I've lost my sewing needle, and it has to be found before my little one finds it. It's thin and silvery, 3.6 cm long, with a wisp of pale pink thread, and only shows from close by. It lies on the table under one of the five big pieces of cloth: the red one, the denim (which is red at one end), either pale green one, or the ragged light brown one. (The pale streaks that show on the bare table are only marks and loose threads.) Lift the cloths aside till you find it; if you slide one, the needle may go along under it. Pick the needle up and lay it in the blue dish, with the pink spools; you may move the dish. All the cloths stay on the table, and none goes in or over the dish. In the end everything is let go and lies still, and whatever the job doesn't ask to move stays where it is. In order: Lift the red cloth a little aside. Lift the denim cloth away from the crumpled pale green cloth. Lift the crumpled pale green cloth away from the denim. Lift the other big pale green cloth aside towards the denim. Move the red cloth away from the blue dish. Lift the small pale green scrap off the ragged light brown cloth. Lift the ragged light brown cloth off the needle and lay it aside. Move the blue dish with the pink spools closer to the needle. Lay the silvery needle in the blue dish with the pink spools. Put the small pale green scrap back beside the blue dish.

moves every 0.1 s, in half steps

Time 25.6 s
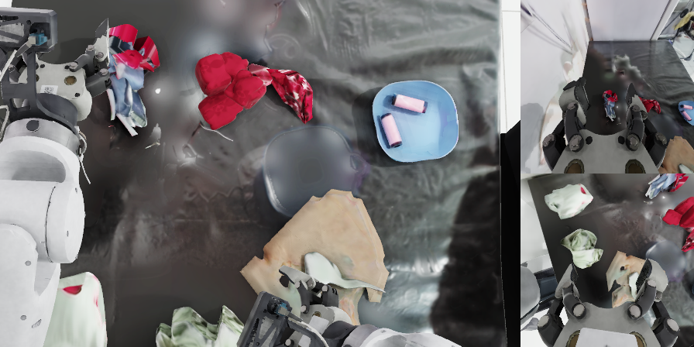C576 R503752271434565538545493589107e598721188 L449705348504532595600499496065e422727223

R599480569496548502491
R599480571496548502486
R599482569496548502490e494502480
R597480571498548502487e485510487
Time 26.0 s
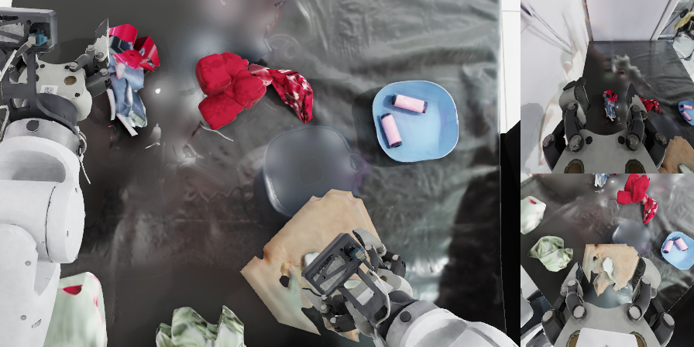C576 R525748287450565558573495568091e599719184 L449705348504532595600499496065e422727223

R595478571496548502491
R595480571496548504487
R595476573498548504491
R576482557498538502491
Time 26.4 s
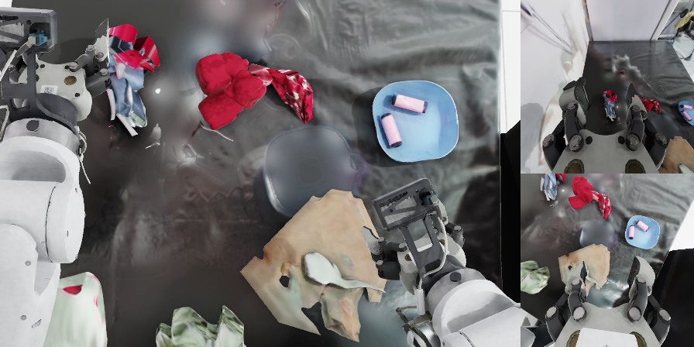C576 R545744300471566569592499540076e596722186 L449705348504532595600499496065e422727223

R555482547500528502495
R526490524500514502500
R507494509
hold
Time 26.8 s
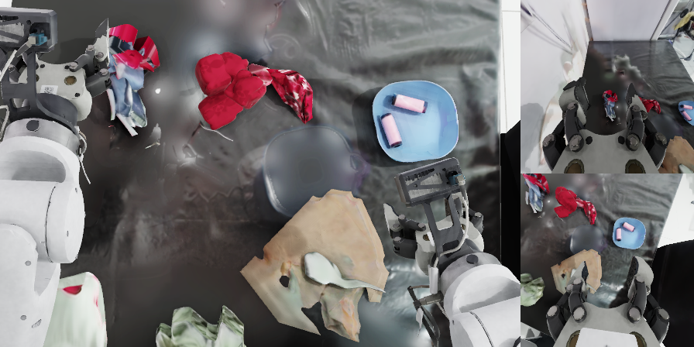C576 R550743304477566572595499531073e595723188 L449705348504532595600499496065e422727222

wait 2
L500508496e499502492
L496526484498502500500e500508476
L493552469492502501500e500512454
L489576451488502499500e502516434
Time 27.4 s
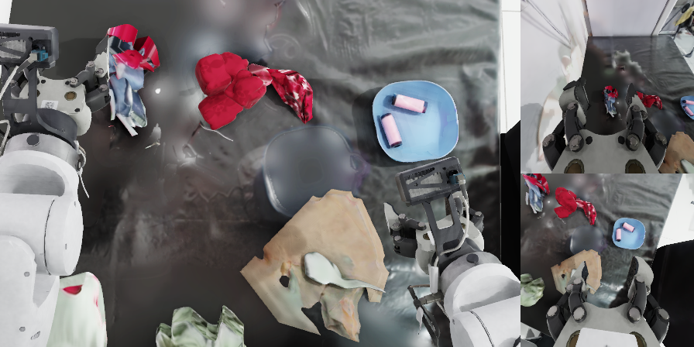C576 R550743304477566572595499531073e595723189 L448712343505535594600499495065e422729216

L488594435486502499500e502516411
L484606417484502500500e502512393
L481612403482502500500e503504381
L475612390480502498500e504492371
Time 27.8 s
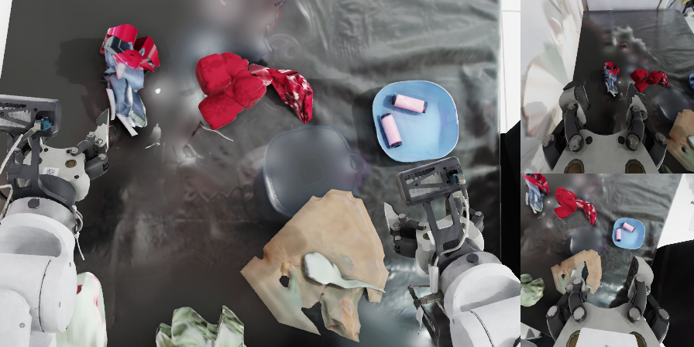C576 R550743304477566572595499531073e595723189 L445732326507544589600498493065e422730195

L472608378478502500500e503480367
L470598372478500502500e505466367
L469586370480500502500e506454371
L469574370480500502500e506444379
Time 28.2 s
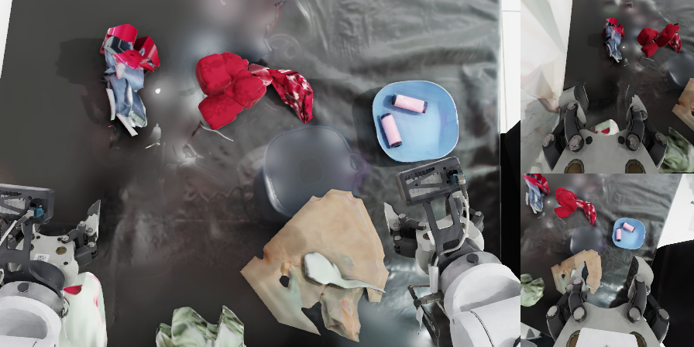C576 R550743304477566572595499531073e595723189 L439751301508556582600498492065e423723170

L472562374480500502500e506438391
L477546384482502502500e505434405
L478534400484502504500e507438423
L482524417486500503500e506446439
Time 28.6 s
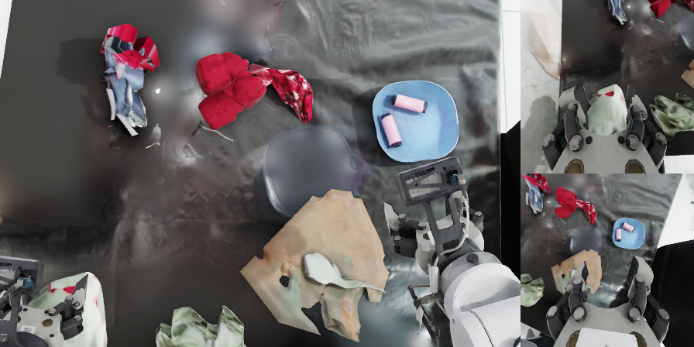C576 R550743304477566572595499531073e595723189 L435760280507565575600499491065e424711152

L488516439490500501500e504458457
L492508463494500501500e502474476
L496504484e501490490
hold
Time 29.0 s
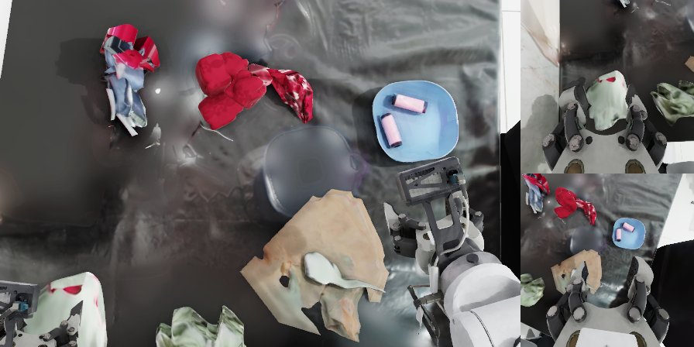C576 R550743304477566572595499531073e595723189 L433761273507568573600499491065e425706147

hold
hold
hold
L500520502492502501540
L498540504484504502540
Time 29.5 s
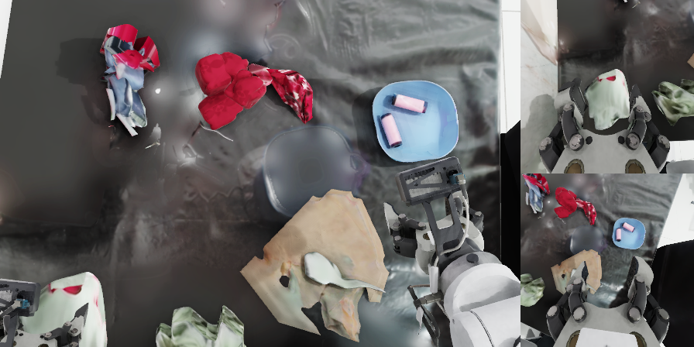C576 R550743304477566572595499531073e595723189 L433764273507571570600499491087e424708149

L499550508482506502540
L499550508482506504523
L499552508480504504511
L501552510480504502500
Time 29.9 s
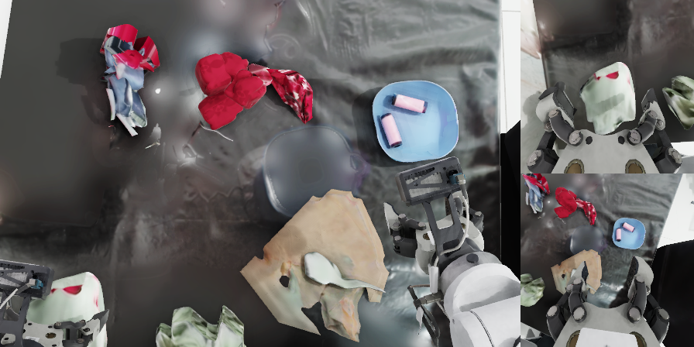C576 R550743304477566572595499531073e595723189 L433775273508581559599499488119e422715156

L499544510486504501500
L499536508492504503500
L501534506
L500532504
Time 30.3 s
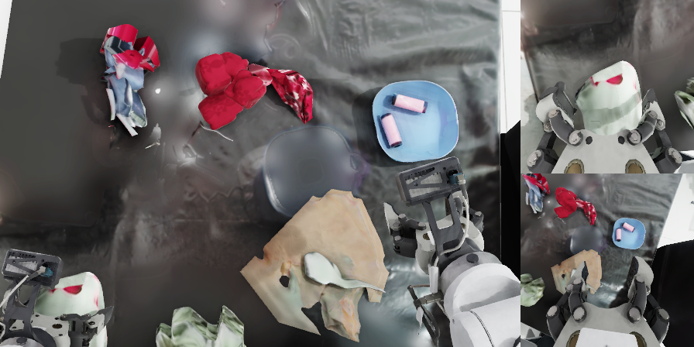C576 R550743304477566572595499531073e595723189 L433783275508584554599500486120e422718161

L500518502500500500477
L500504500500500500477
L500498500498500500460
L500494500498500500473
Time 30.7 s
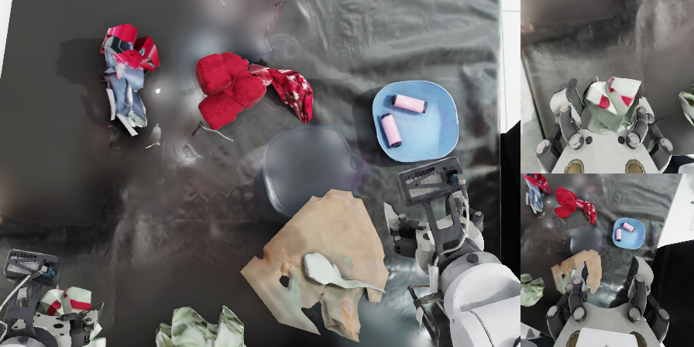C576 R550743304477566572595499531073e595723189 L433784275507584554599500486081e422718161

L500492502500500500461
L500494500500500500473
L500498498500500500460
L500500498500500500460
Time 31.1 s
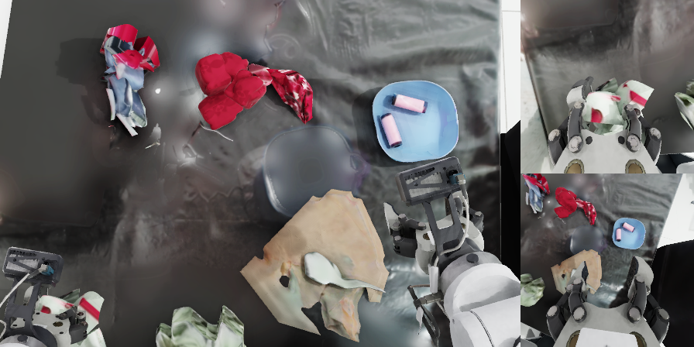C576 R550743304477566572595499531073e595723189 L433782275508583555599500486038e422718161

L500504496498500500460
L500504496498500500467
L500504498500500498468
L500502500500500498468
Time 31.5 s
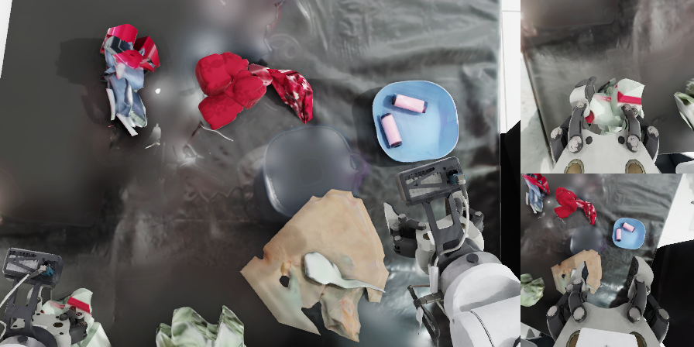C576 R550743304477566572595499531073e595723189 L433782275508583555599499486032e422718161

hold
hold
hold
hold
hold
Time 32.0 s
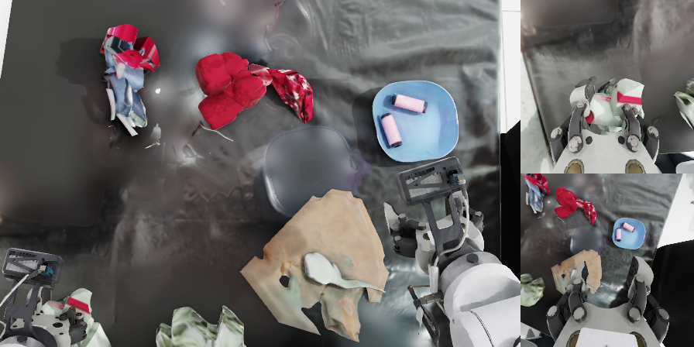C576 R550743304477566572595499531073e595723189 L433782275508584554599499486032e422718161

L498482504506500499490
L499464510514500499490
L502442518524498498490
L504432520528498497490
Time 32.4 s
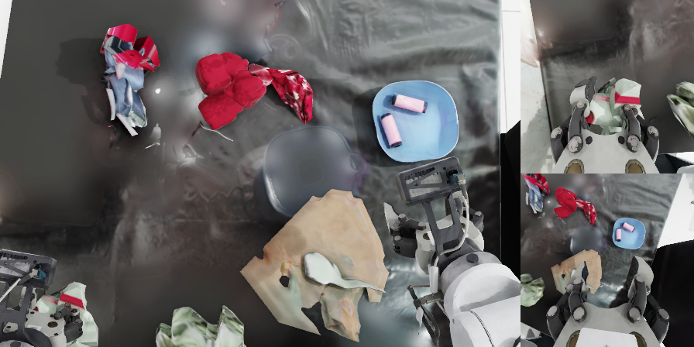C576 R550743304477566572595499531073e595723189 L433774278509577564599500487032e422716158

L502426520528496495490
L502426520528496495490
L502424520528496497490
L502424520528496497490
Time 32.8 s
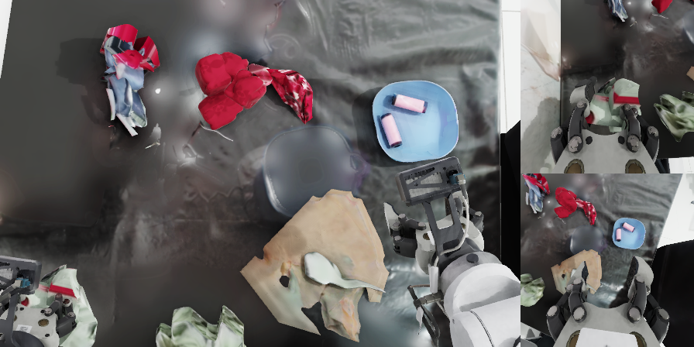C576 R550743304477566572595499531073e595723189 L434759282509562578599500489032e423712153

L502426520528496495490
L500430518528496495490
L499442514522498496490
L499456512516498498490
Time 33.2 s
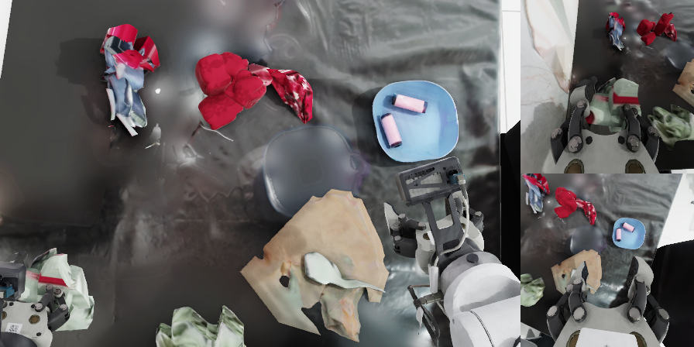C576 R550743304477566572595499531073e595723189 L434747286509548587600499490032e425710150

L501472508510498499490
L502488502
L502494500
L500494502
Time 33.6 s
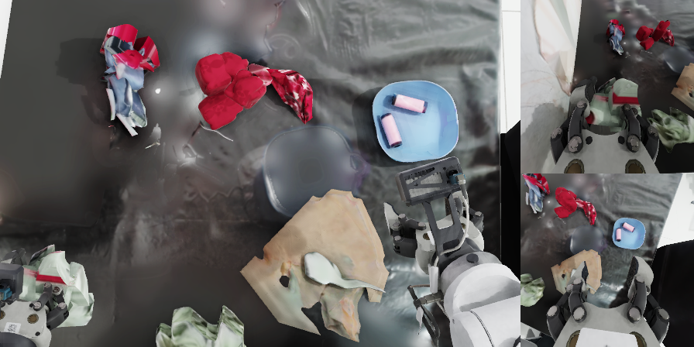C576 R550743304477566572595499531073e595723189 L434745286509546588600500491032e425709150

L500494502
L500494502
L500494502
L500496502
hold
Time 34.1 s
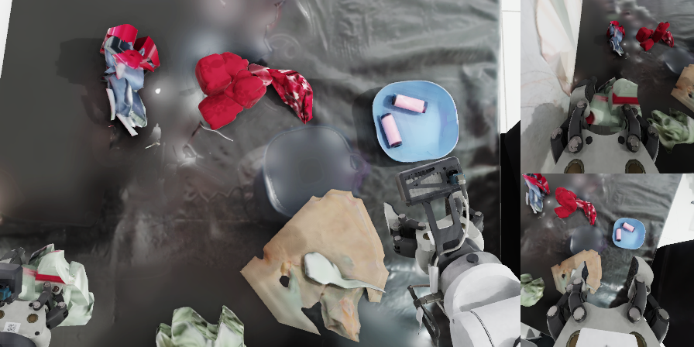C576 R550743304477566572595499531073e595723189 L434745287508546589600499491032e425710151

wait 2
L498502524498500500490
L497504549496498500490
L494504579494496501490
L493506597494498501490
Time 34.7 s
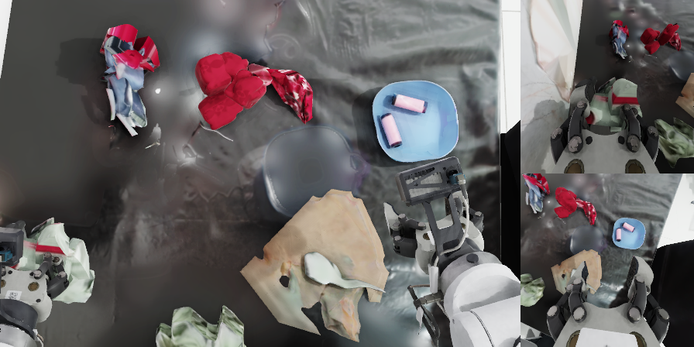C576 R550743304477566572595499531073e595723189 L433746298507550587600499493032e425719162

L492508605494498501490
L490514605494496503490
L491528597486496501490
L492544585478498502490
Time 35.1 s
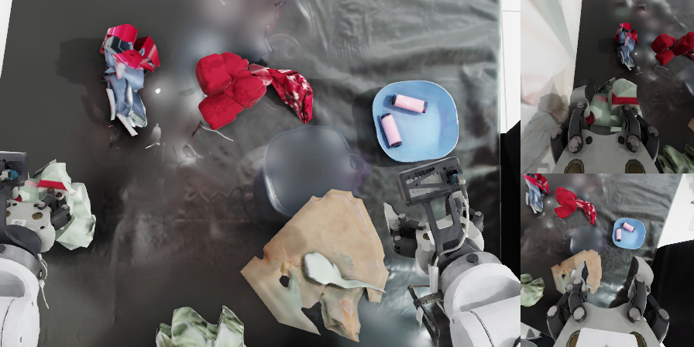C576 R550743304477566572595499531073e595723189 L431752317504558582600499496032e424729185

L495556569472500503490
L495566553466500503490
L494572541464500503490
L495572537466500501490
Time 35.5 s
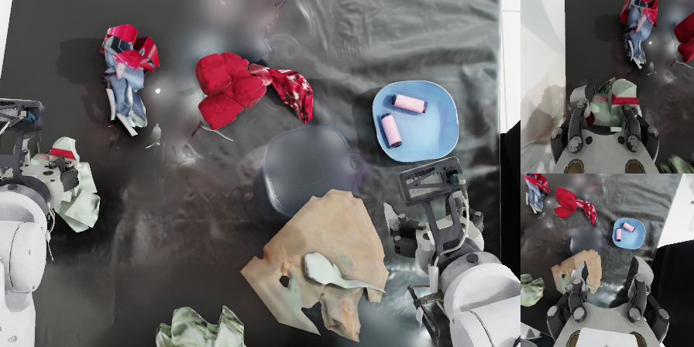C576 R550743304477566572595499531073e595723189 L430767326503576565600499496032e424731205

L495562529474500502490
L496550520482500502490
L495544515490500501490
L495540513
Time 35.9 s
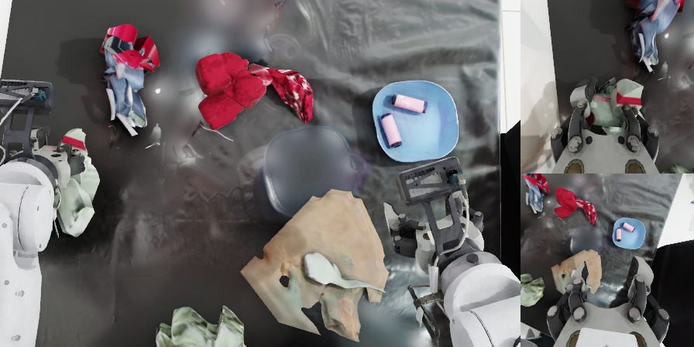C576 R550743304477566572595499531073e595723189 L430776331503582557600499496032e424730214

L496526504
L498512498
hold
hold
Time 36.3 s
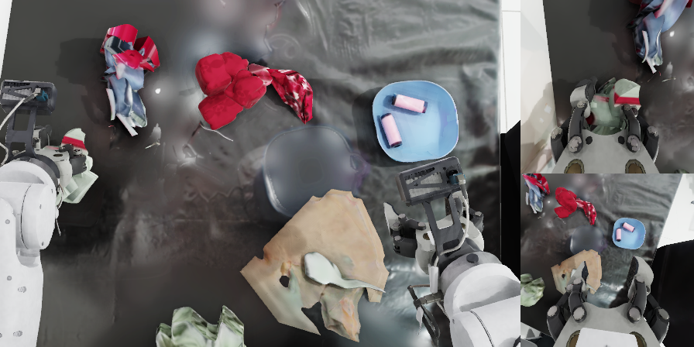C576 R550743304477566572595499531073e595723189 L430778331503582557600499496031e424730215

hold
hold
hold
hold
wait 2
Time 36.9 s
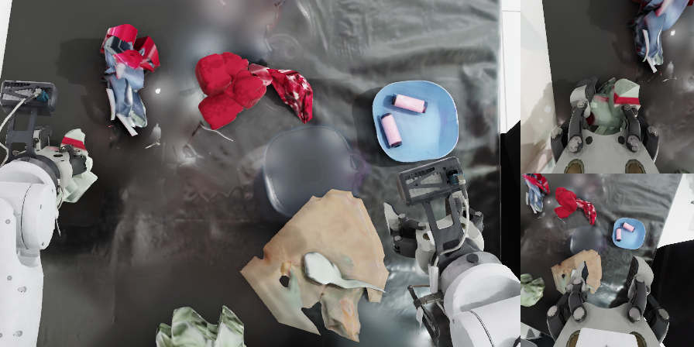C576 R550743304477566572595499531073e595723189 L430779331503583556600499496031e424729215

L498500500500500500540
L498500500500500500540
L500500500500500500540
L500500500500500500540
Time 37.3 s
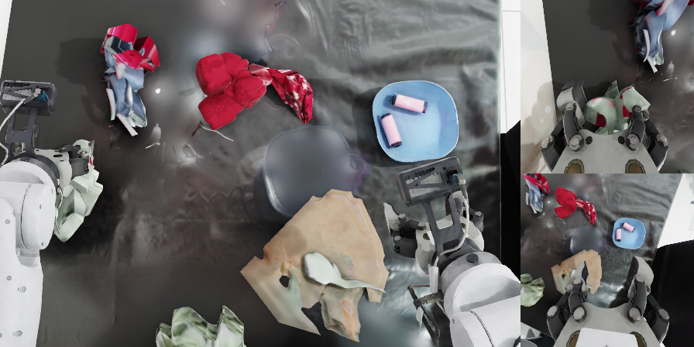C576 R550743304477566572595499531073e595723189 L430779331503583556600499496077e424729215

L500500500500500500537
L500500500500500500525
L500500500500500500509
hold
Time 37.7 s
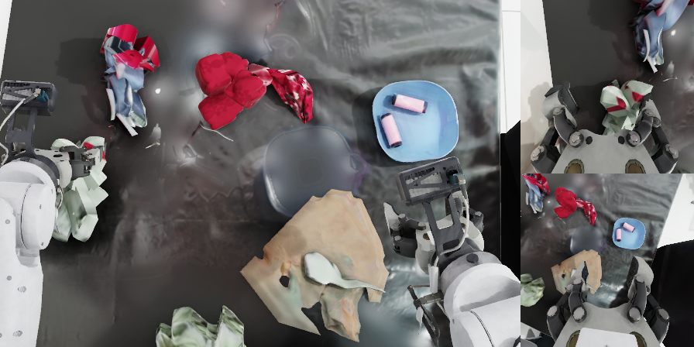C576 R550743304477566572595499531073e595723189 L430779331503583556600499496108e424729215

hold
hold
hold
L499470492504500500500
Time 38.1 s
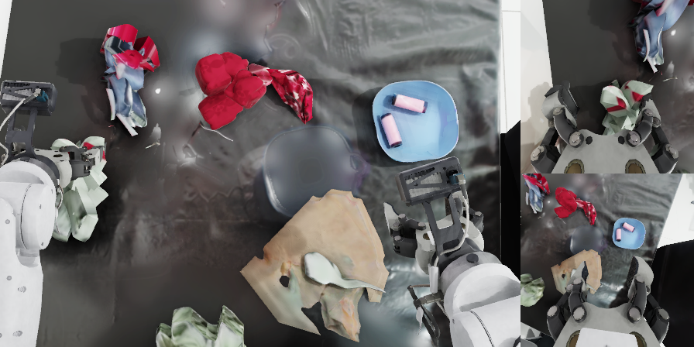C576 R550743304477566572595499531073e595723189 L430778331503582557600499496108e424730214

L498440484508500499500
L506412481512500501500
L516400480516500500500
L556414499512516499495
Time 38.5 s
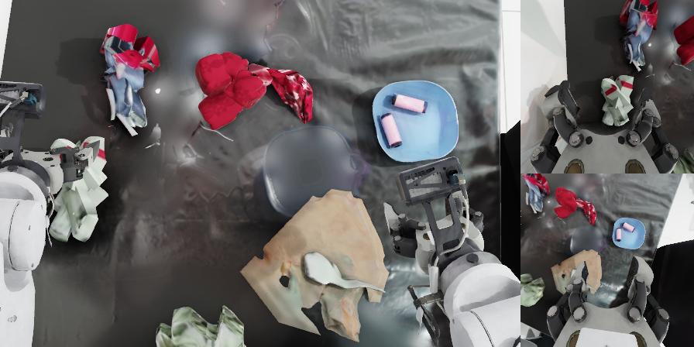C576 R550743304477566572595499531073e595723189 L432761328504577563600500494107e424730211

L592436515504532498495
L612452533500536500491
L614464541500534500494
L620480541500534498491
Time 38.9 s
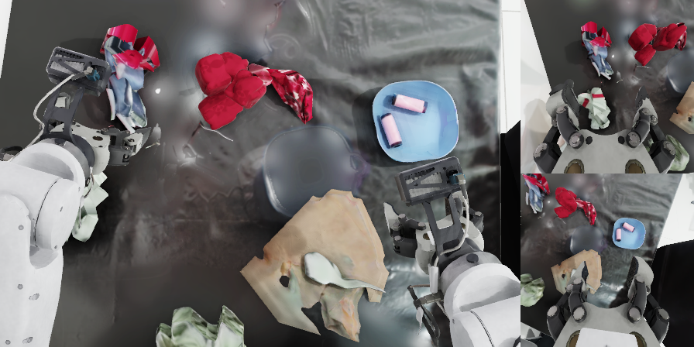C576 R550743304477566572595499531073e595723189 L454753333519577560595500469097e426728221

L620486541500534500494
L618492541500534500493e519474571
L616498541500534500500e521470570
L608508540500534502494
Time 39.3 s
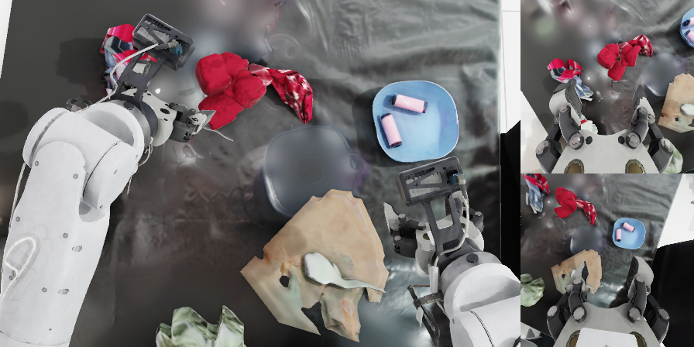C576 R550743304477566572595499531073e595723189 L478753341533578554585500447089e431723234

L612512537498534500500
L591512529498526500500
L571508523500520500500
L537506512500510500500
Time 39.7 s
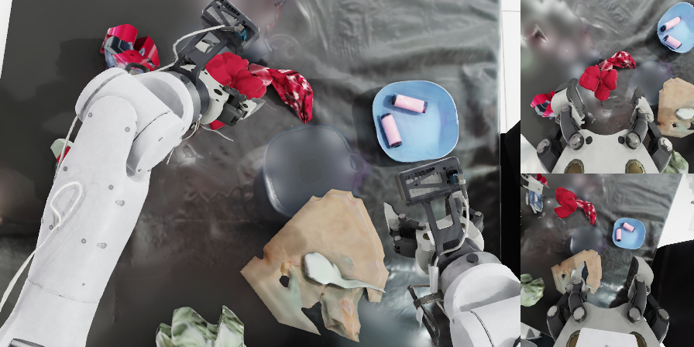C576 R550743304477566572595499531073e595723189 L494755346542578547574500433086e436717244

L514500503
hold
hold
hold
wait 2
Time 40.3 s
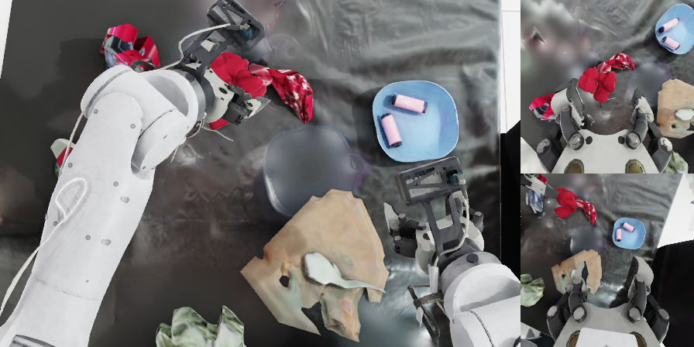C576 R550743304477566572595499531073e595723189 L495755346542578546574500433086e437716245

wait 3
L502516502499500508493
L507530505498500518493
L511542505497500526490
L513546507497498528493
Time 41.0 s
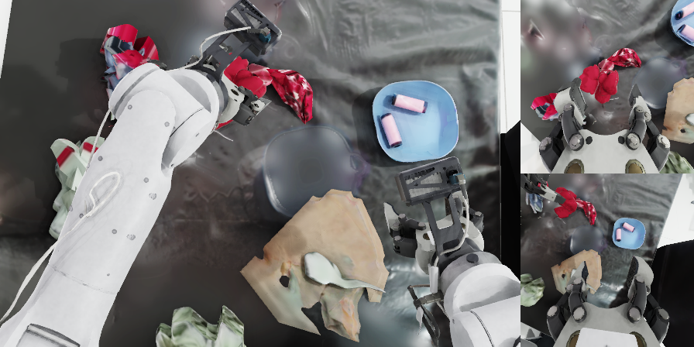C576 R550743304477566572595499531073e595723189 L496762347530584545574510433076e440714247

L511540505496500520494
L508532503497500512500
L499530506
L501534506
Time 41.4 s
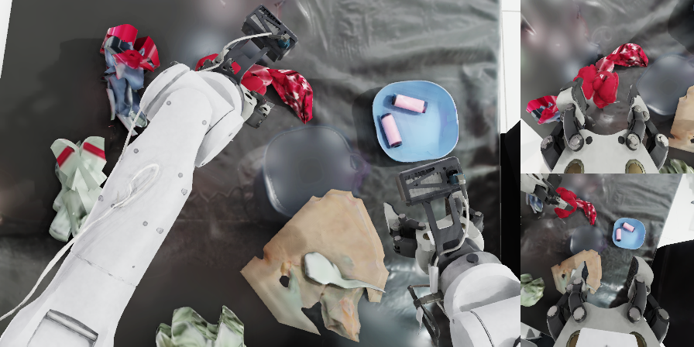C576 R550743304477566572595499531073e595723189 L497769348523587544573515434072e444711250

L497534506500500500495
L499534506500500500495
L498520504500500500460
L498506500500500500460
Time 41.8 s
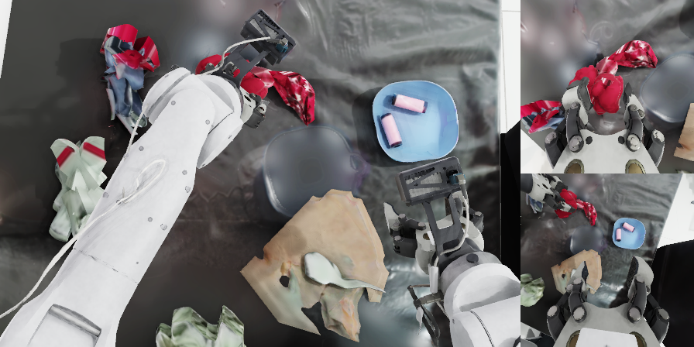C576 R550743304477566572595499531073e595723189 L497774349523586545573515434051e445710251

L500502500500500500460
L500504500498500500460
L498502500498500500460
L500500500500500500460
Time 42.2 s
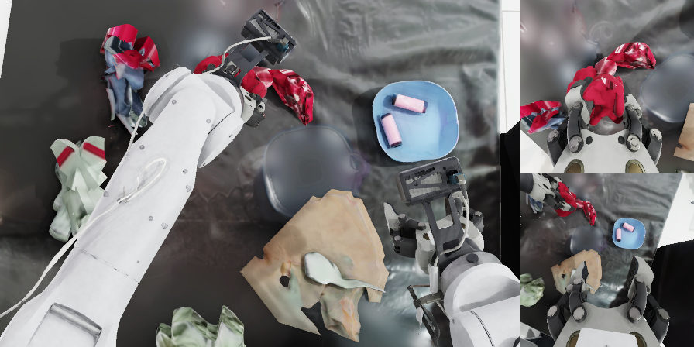C576 R550743304477566572595499531073e595723189 L497774349523587544573515433046e445710251

hold
hold
hold
hold
L498480500
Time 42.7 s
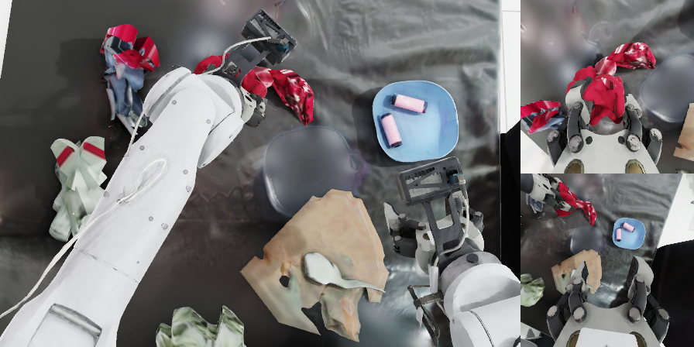C576 R550743304477566572595499531073e595723189 L497774349523587544573515433046e445710251

L498462498502500498490
L498448500506500495490
L496448498504500496490
L498446500504500496490
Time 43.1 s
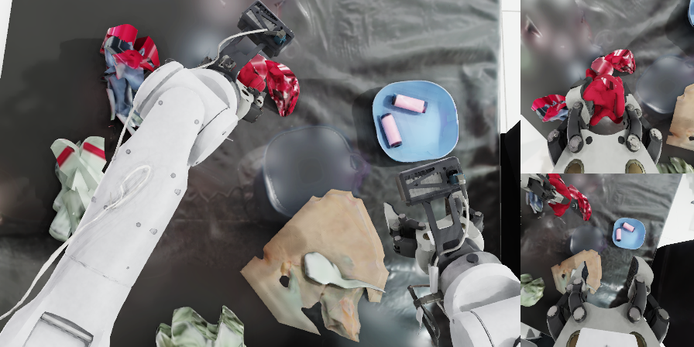C576 R550743304477566572595499531073e595723189 L497764348525585546574514434046e443712250

L498444502504500496490
L498450500504500496490
L498456500
L498476498
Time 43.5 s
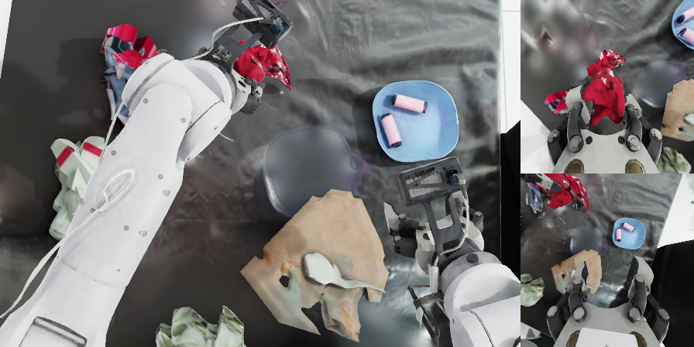C576 R550743304477566572595499531073e595723189 L496755348526584547574514434045e442712249

L500490500
hold
hold
hold
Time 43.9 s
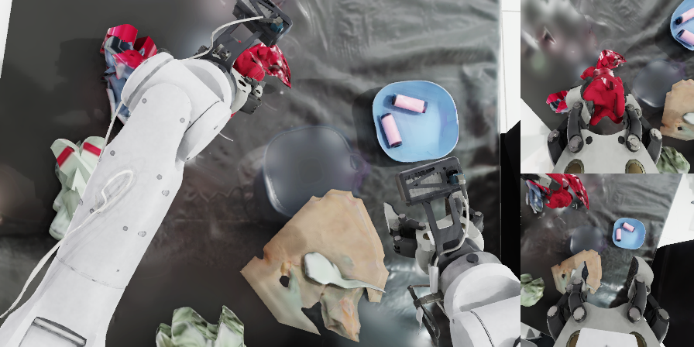C576 R550743304477566572595499531073e595723189 L496754348527584547574514434045e442712249

hold
hold
hold
hold
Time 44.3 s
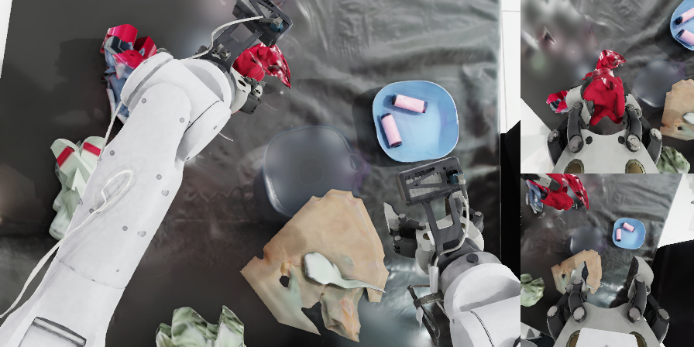C576 R550743304477566572595499531073e595723189 L496754348527584547574514434045e442712249

hold
hold
hold
hold
